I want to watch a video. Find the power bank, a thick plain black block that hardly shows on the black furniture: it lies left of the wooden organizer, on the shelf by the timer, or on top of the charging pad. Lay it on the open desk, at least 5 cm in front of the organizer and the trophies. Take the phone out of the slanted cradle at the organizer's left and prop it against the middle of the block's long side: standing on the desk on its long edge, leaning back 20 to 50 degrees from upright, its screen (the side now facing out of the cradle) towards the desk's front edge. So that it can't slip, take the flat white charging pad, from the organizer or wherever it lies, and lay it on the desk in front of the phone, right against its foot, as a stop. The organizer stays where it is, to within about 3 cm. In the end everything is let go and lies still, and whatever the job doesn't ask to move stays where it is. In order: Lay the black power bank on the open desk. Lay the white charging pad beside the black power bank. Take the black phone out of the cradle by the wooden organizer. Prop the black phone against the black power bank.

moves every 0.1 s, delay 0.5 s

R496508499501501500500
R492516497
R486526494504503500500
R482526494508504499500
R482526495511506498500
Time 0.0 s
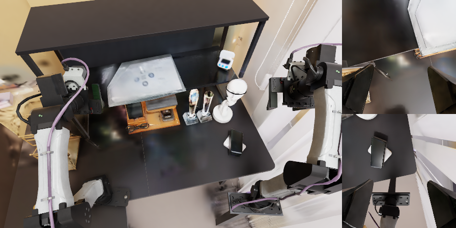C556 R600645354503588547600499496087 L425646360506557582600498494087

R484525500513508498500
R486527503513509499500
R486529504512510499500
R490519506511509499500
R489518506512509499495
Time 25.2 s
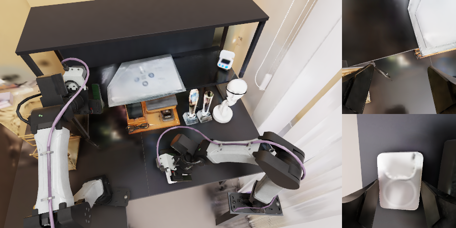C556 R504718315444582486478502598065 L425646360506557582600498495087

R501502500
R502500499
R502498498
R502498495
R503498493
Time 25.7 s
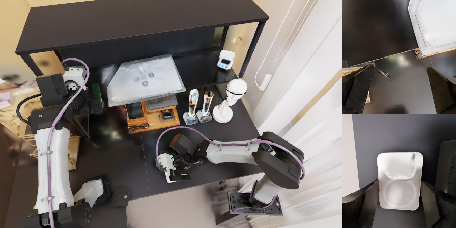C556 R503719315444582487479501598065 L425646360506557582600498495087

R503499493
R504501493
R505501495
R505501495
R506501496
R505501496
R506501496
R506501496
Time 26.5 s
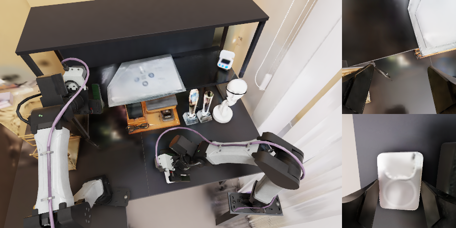C556 R503719314444582488480501598065 L425646360506557582600498495087

R506501496
R506501496
R505501496
R505501496
R505501496
R505501496
R505501497
R504501498
R504501498
R503501499500500499505 L507502500502499500500
R503500499 L513505499504498501500
R502496500500500499514 L525509498508496501500
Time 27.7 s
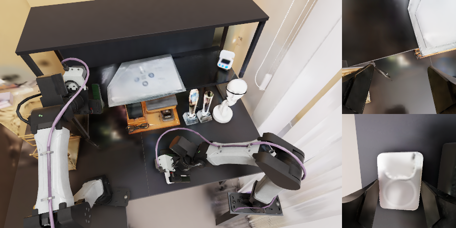C556 R503719314444582488479500598065 L425646360506557582600498495087

R502492500500500499513 L532509497512493502500
R500489501500500500510 L526504499514490502500
R497479503 L521502502516486501500
R495469504 L519503505517483500500
R493461506501501504500 L521505505517483500500
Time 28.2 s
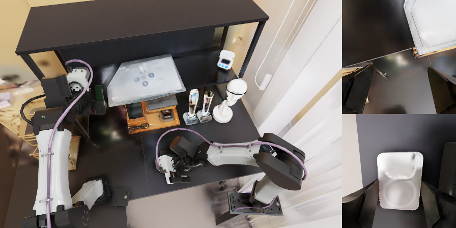C556 R504719313445582488479501598068 L430650359508557582600498492087

R491451510500501507496 L518508507518482500500
R493446514499501509500 L513511509519480499500
R495450513498501509500 L508509508518481498500
R502450516494501511488 L507511509518482497500
R508450517491500512488 L507513511518484496500
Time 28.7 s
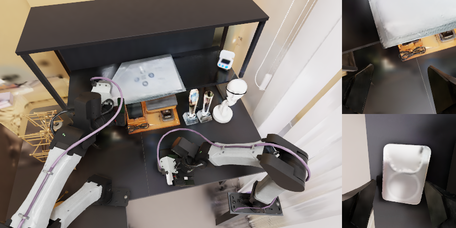C556 R508717311450585485479505598077 L448657356507547588600503491087

R510449518490500513493 L508517510517486497500
R511447517490499515489 L510520510515487497500
R513447514490497515489 L511518510516488497500
R515447514490497515493 L511517510516489496500
R516447514490497515491 L505518511515490496500
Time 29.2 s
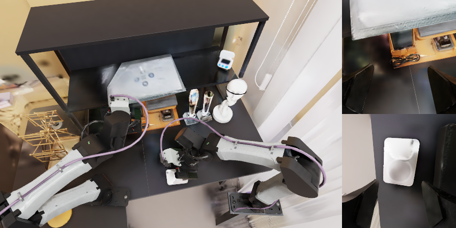C556 R513703316445582484484509598063 L457668357495531595600505504087

R517447513490497515491 L501516512515491495500
R515451510492496514494 L498510512514492495500
R511457507493496513500 L493512515513493496500
R508465504493496512500 L488513518512493496500
R503474503494497510500 L487507514510494496500
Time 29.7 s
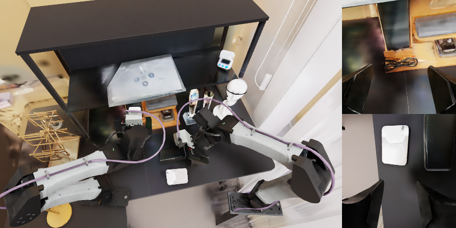C556 R521691323438575478486518597049 L462681359487522597599507511087

R498480502496498508500 L489502517509496496500
R494484502497498507500 L493497519510498495500
R493484504498499507500 L492503518507499497500
R492484506499499508500 L495503516505501498500
R492485506500500508500 L497498515505502498500
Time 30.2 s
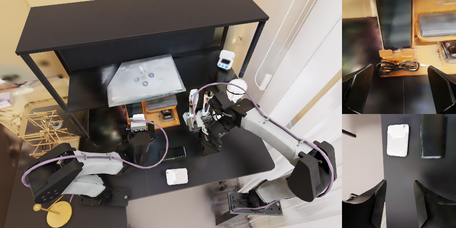C556 R528680326432568472484523596044 L460693364480513597598507519087

R493487506500500507500 L498498514504502498500
R495492503499500504500 L500499513503502499500
R497495502 L501498512503502499500
L502497510502502500500
L502497511502502500500
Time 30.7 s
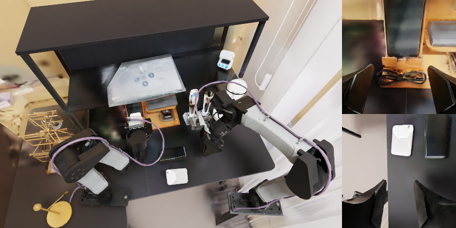C556 R528677326430565470481524595044 L457694371476507597597501524087

L502497512502502500500
L502498512
L502498509
L503497507
L503497505
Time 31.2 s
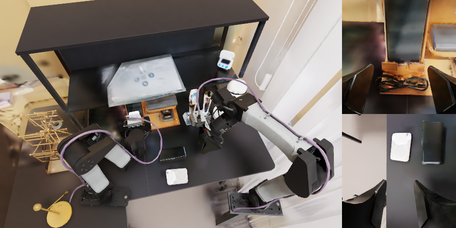C556 R527676327428563469480524595044 L456695374477506597597501523087

L503498505
L502498505
L502498505
L502498504
L501499502
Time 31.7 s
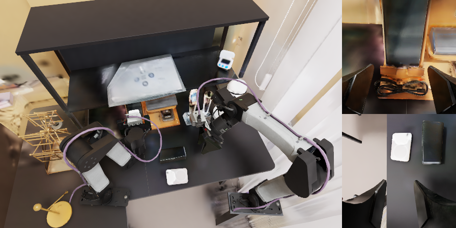C556 R527676327428563469480524595044 L456695375477506597597501523087

hold
hold
hold
hold
R496506497502500499500
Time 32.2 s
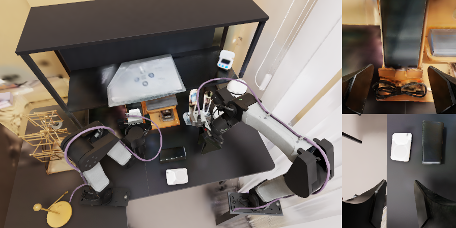C556 R527676327428563469480524595044 L457695377478505597598501522087

R491511494504501498500
R483522489507501497518
R476530484511501496518
R476527488513502497511
R472525493515503499517
R470526497516505499516
R469528495516505499510
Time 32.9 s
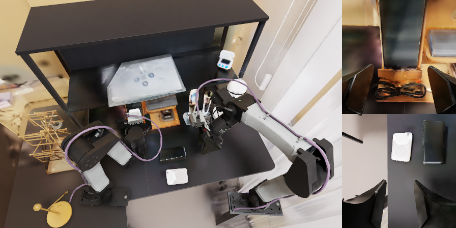C556 R525678325430564468481526595050 L457695377478505597598501522087

R469530496516505500508
R469530498516506501508
R470528500515506502505
R472532501513506502500
R475535503512506503500
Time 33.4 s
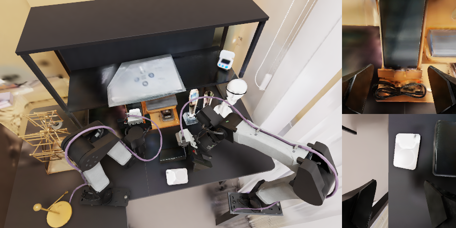C556 R517691315437573472479519596077 L457695377478505597598501522087

R480533504510505503500
R483527506509504504500
R484521508508504505500
R487519507507503505500
R489516505506503505500
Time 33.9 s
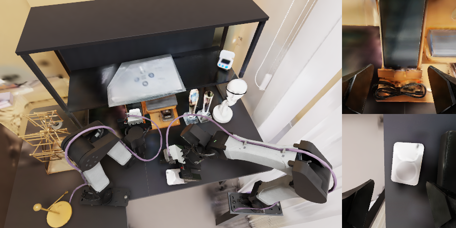C556 R509705310441578481480509598084 L457695377478505597598501522087

R490514504505502505500
R491512503505502505500
R492512503504501504500
R494512502504501503500
R494509502504501503500
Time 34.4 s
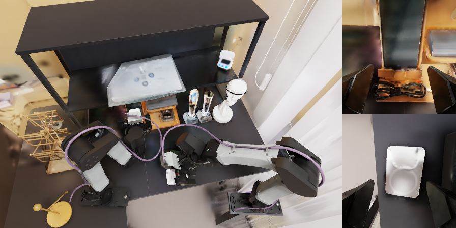C556 R507713311441579485482506598084 L457695377478505597598501522087

R495508501504501503500
R495509501504501504500
R495508501504501503500
R496507501504501503500
R495504501504501503500
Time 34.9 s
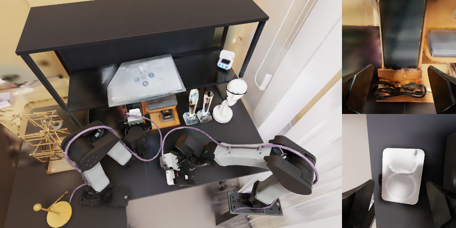C556 R506716312440579485483505598084 L457695377478505597598501522087

R495503501504501503500
R496504501504501503500
R496504501504501503500
R496503501503501503500
R495500503503501503500
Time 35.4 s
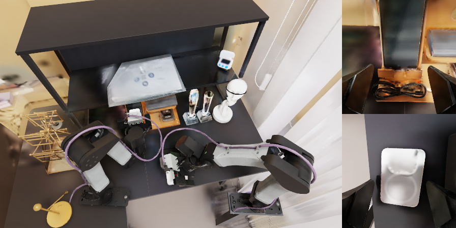C556 R506717312440578486483505598084 L457695377478505597598501522087

R495498503502501502500
R497498502
hold
hold
hold
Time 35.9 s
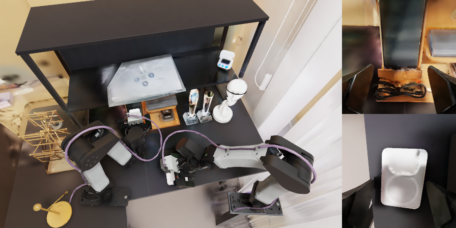C556 R505718312438578488483502599084 L457695377478505597598501522087

R500500501500498500491
R499500503500497500491
R499500504500495500487
R498499505500494500492
R497497504499494501460
R498496503498496501460
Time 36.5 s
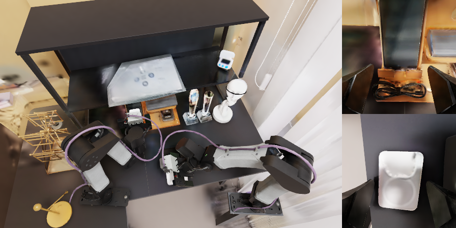C556 R505718312438577489484501599082 L457695377478505597598501522087

R500496503499497500460
R500497502499497500460
R500497502499497500460
R500496502
R500497502
